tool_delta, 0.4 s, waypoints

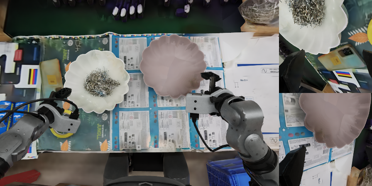R 169 553 129, -23 81 54, -5 -56 83, 78. L -258 603 101, 11 84 53, -50 51 -70, 79. Camera 697, -3 98 20, 100 3 0

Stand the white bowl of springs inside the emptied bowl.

R500500500500500500501 L556500494496518482501
